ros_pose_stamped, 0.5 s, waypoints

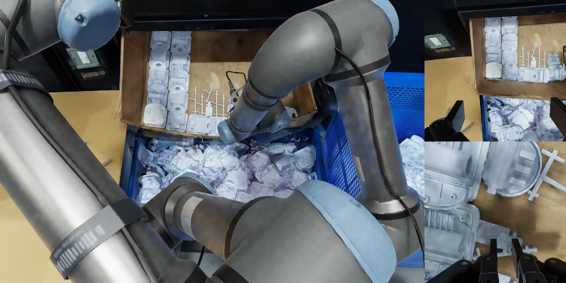R 649 -88 -46, 48 -6 -87, 83 35 43, 17. L 374 281 485, 52 3 -86, 1 -100 -3, 88. Camera -146 22 856, 55 5 -83, 5 -100 -3
right_pose: {position: {x: 0.6491, y: -0.0884, z: -0.0463}, orientation: {x: 0.557, y: 0.792, z: 0.117, w: 0.222}}
right_gripper: {position: 0.0175}
left_pose: {position: {x: 0.3737, y: 0.2808, z: 0.4848}, orientation: {x: -0.963, y: 0.000, z: -0.268, w: 0.016}}
left_gripper: {position: 0.0876}

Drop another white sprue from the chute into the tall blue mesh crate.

right_pose: {position: {x: 0.6499, y: -0.0885, z: -0.0478}, orientation: {x: 0.557, y: 0.792, z: 0.118, w: 0.222}}
right_gripper: {position: 0.0000}
left_pose: {position: {x: 0.3737, y: 0.2808, z: 0.4849}, orientation: {x: -0.963, y: 0.000, z: -0.268, w: 0.016}}
